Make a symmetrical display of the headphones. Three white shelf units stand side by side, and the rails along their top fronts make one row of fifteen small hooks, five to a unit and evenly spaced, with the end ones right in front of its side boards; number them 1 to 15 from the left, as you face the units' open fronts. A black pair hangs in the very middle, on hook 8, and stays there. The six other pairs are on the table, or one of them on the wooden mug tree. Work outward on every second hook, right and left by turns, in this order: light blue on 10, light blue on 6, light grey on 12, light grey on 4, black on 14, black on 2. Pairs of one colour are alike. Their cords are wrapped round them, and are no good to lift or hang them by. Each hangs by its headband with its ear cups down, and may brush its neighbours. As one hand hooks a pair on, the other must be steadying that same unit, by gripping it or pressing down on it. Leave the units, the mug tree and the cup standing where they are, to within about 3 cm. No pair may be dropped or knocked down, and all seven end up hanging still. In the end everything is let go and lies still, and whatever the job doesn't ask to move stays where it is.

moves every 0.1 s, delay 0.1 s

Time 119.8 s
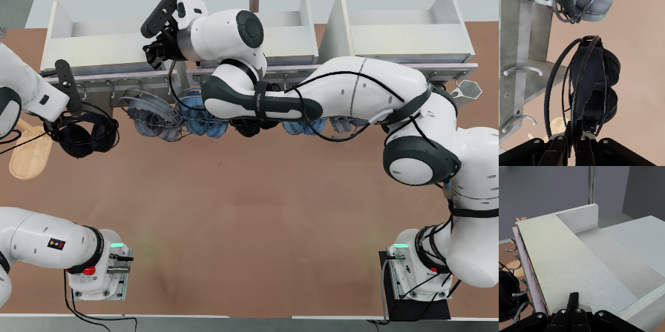C570 R429657391422552535540499591001e582630315 L371673350478595521531528409007e360613217

R505515511
R504515508 L498500499
R503515507 L497500499
R503515506 L497499499
R503515505 L497499499
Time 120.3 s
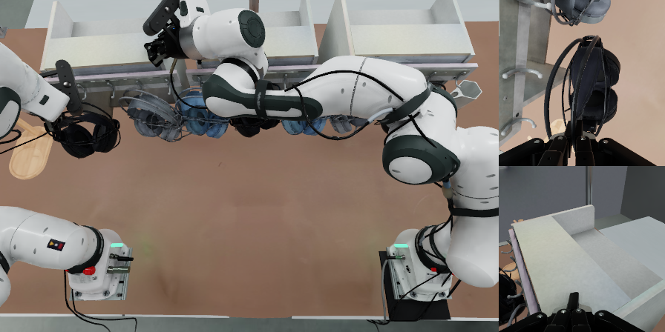C570 R430657392422552536541500591001e582630316 L371674350478595521530527409007e359613217

R503515506 L498499499
R503515506
R503515505
R503515506
R503515505
R503515505
R503515506
R503515505
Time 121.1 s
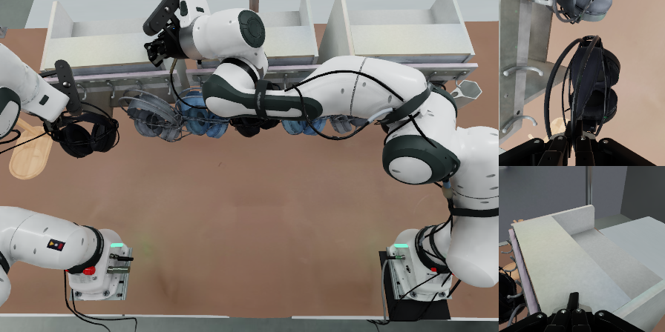C570 R430657392422552536541500591001e582630316 L371674350478595521531528409007e359613217

R503515506
R503515506
R503515505
R503515505
R503517505 L502505509501504497493
R503519505 L503510517502509495493
R503521505 L504514525503514492493
R503523505 L504517530504517491493
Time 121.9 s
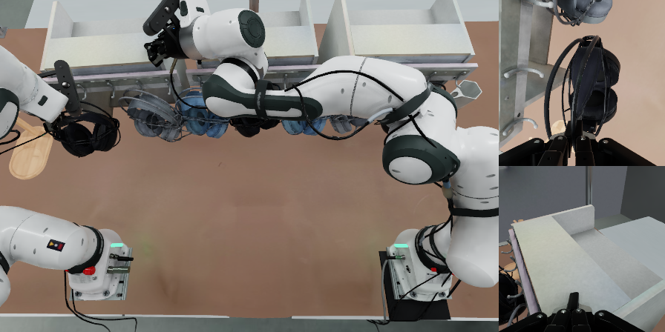C570 R430657392422551536541500591001e582630316 L371675351481595523529528408007e358614217

R503523505 L503513524502513493493
R503525505498500497500 L503512523503510496493
R503526504498500497500 L504510523504507499493
R503527504498500497500 L503509522504506500493
R503528504498500496500 L502511520503504500493
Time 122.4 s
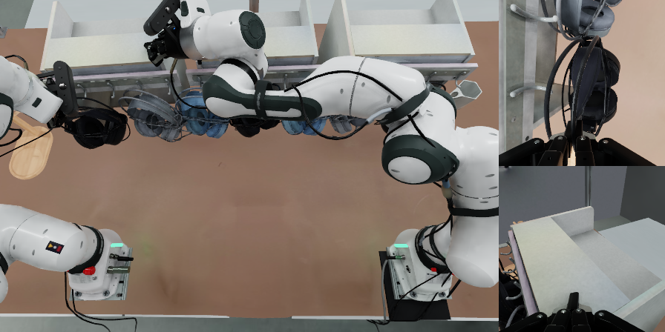C570 R430657393422550536542500591001e582631316 L372679357491595530520531407007e353614219

R504529503498500496500 L501511519503503501493
R504530503498500496500 L500511518503503501493
R504531503498500496500 L499509516502502501493
R504531503498500496500 L499510514
R504531502498500495500 L499510514502501500493
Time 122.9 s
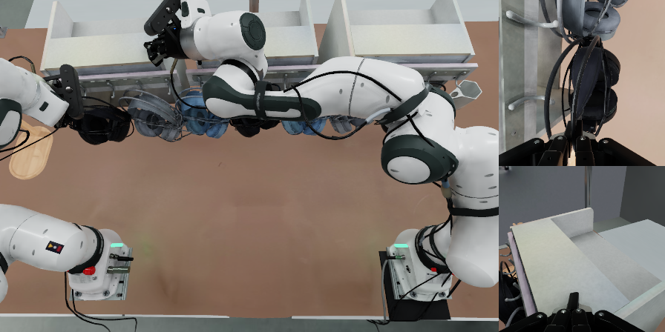C570 R429657393421549536542500591001e582631316 L373682360492594534517535408007e353614219

R504531502498500495500 L498511514
R505531502497500495500 L498510514503500500493
R505531502497500495500 L498510512e504491510
R505531502497500495500 L498510511e504491510
R505531502497500495500 L498510510
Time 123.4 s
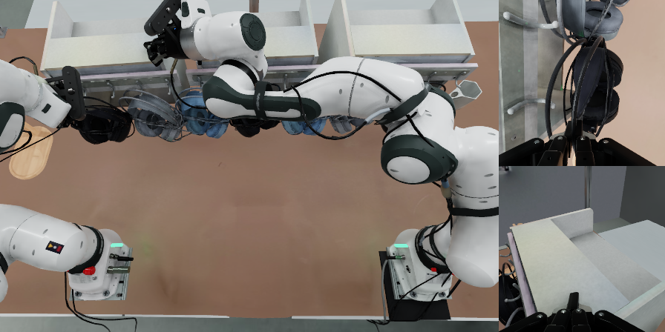C570 R429657393421549536542500591001e582631316 L373683361491593536515537408007e353613219

R505531502497500495500 L498509509
R505531502497500495500 L499508508
R505531502497500495500 L499508507
R505531502497500495500 L499507506
R505531502497500495500 L499507506
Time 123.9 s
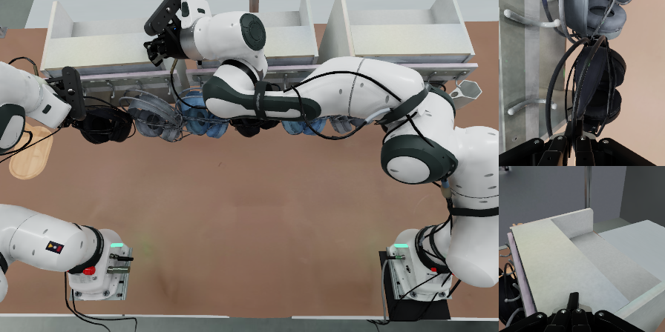C570 R429657393421549536542500591001e582631316 L373683362492592538515538409007e353613219

R505531502497500495500 L499507506
R505531502497500495500 L499507505
R505531502497500495500 L499507505499499500514
R505531502497500495500 L500506505499499500510
R505531502497500495500 L500506505499499500510
R505531502497500495500 L499506504
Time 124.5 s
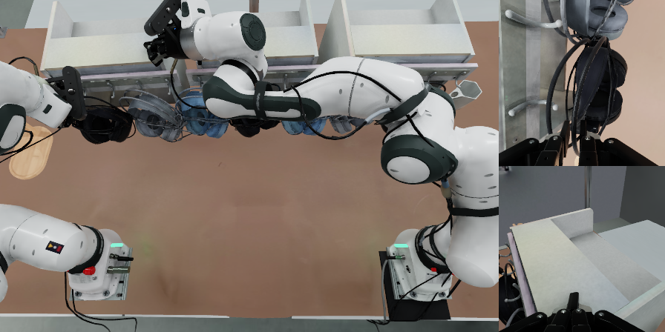C570 R429657393421549536542500591001e582631316 L374684363492592538516539409017e353613220

R505531502497500495500 L497504503
R505531502497500495500 L497501502
R505531502497500495500 L496498501
R505531502497500495500 L497495501
R505531502497500495500 L497495501
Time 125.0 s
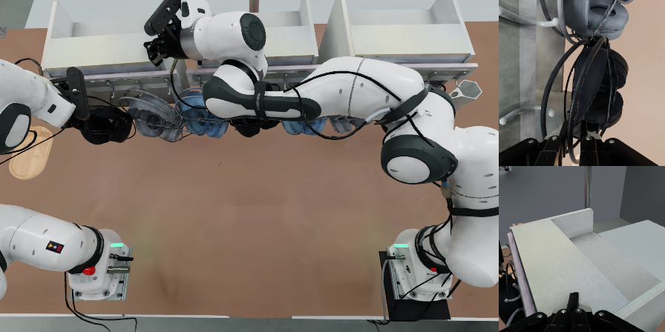C570 R429657393421549536542500591001e582631316 L374686363492593537516538409017e354611222

R505531502497500495500 L499496500
R505531502497500495500 L499497499
R505531502497500495500
R505531502497500495500
R505531502497500495500 L501489493
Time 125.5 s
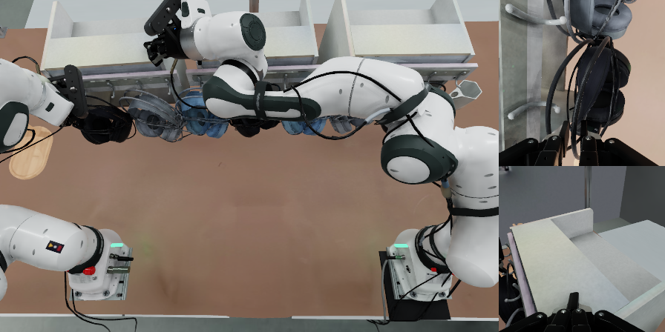C570 R429657393421549536542500591001e582631316 L373685364492592537517538409017e354611222

R505531502497500495500 L502478489
R506522501497500495500 L504466483
R508513500497500495500 L507458477
R513490497497500495500 L510455466501502498500
R519468494497500495500 L511455458501503497500
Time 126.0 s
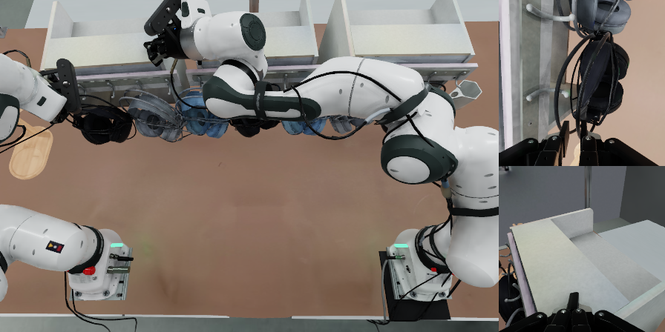C570 R429657393421549536542500591001e583630316 L371677361488593535518537409017e354613219

R535456485498500495500 L510461457501504497500
R547446475498500497500 L510467459502504497500
R559451463497499497500 L510478468501504497500
R567461455497499496500 L511486475501504497500
R566472454498498496500 L511493483500504497500
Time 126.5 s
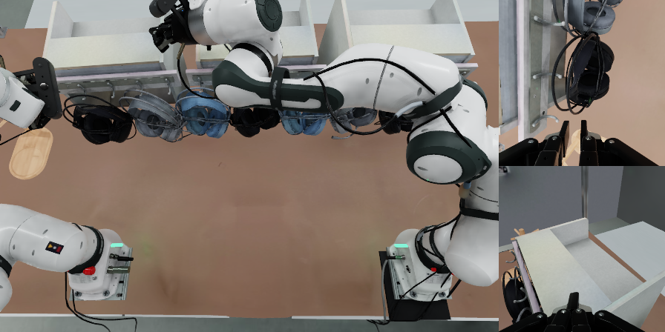C570 R439642391422551537543500590001e591619312 L371663350488592536518538409017e351623210

R562479456499498496500 L511498488500504497500
R549487464500498497500 L511500491500504497500
R537492472501498498500 L511500492500504497500
R524496480502498499500 L511500492500504497500
R514497486502498499500 L511500492500504497500e489509497
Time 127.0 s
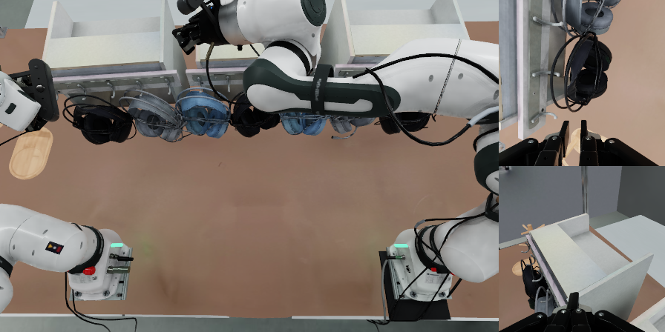C570 R456635381424554536544502590001e606604302 L371662348488592537518538409017e351625209

R508497489 L509500492500503498500e490509497
R505496490 L506500494
R505494491 L503501496
R505493491 L500502499
R505493492 L499503500
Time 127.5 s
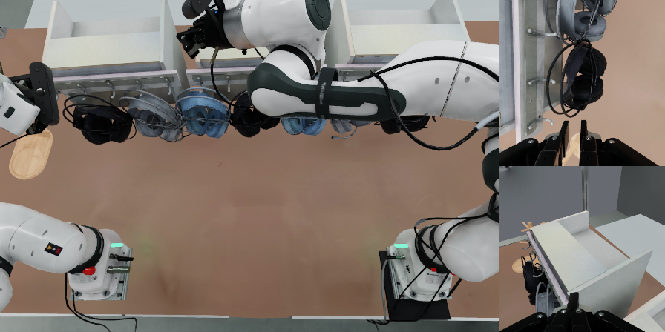C570 R457635380424554536543501590001e607602300 L374661346491592537516538409017e348627208

R505495494 L499504501
R503498496 L499503501
R502500499 L499502502
L499500502
R499501501 L499500502
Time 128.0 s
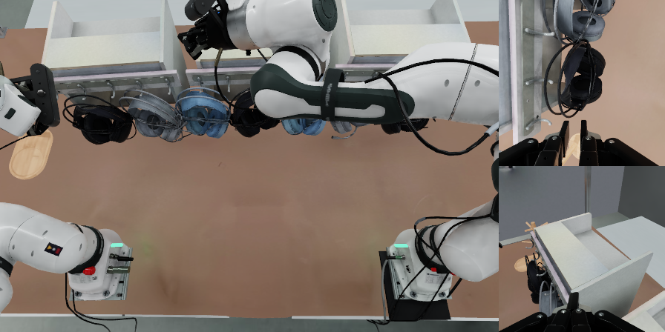C570 R459634378423553536542499591001e609601298 L374662346491593536516537409017e348628208

R498501501 L499499502
R498500501 L500499502
R498500501 L500499502
R498500501 L500499502
R498500501 L500499502
R498500501
R498500501
R498500501
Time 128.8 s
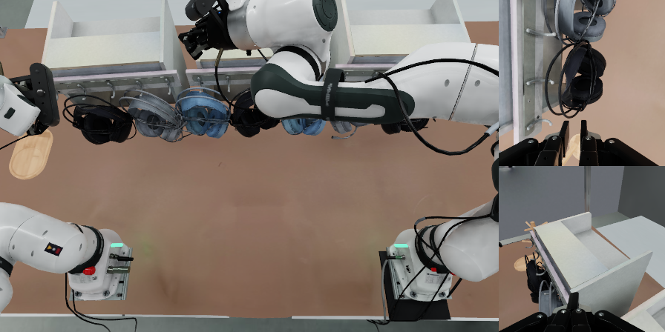C570 R459634378424554536542500591001e609601299 L374662346492593537516538409017e348628208

R498500501
R498500501
R498500501
R498500501
R498500501
R498500501
R498499501
R498499500
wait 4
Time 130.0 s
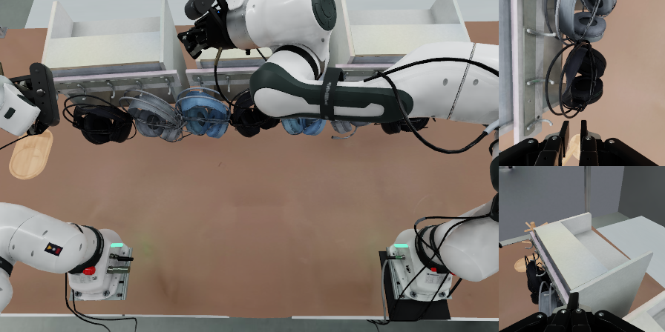C570 R459634378423553536542500591001e609601299 L374662346492593537516538409017e348628208

hold
hold
hold
hold
hold
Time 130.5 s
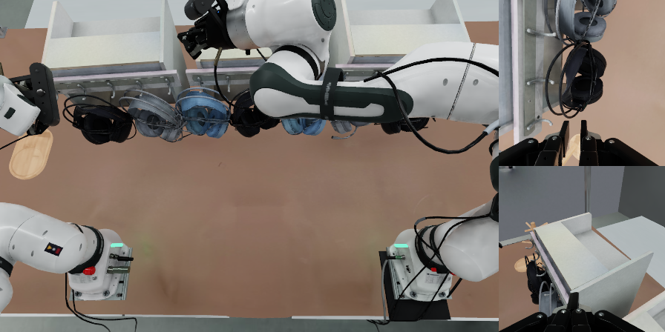C570 R459634378423553536542500591001e609601299 L374662346492593537516538409017e348628208

done
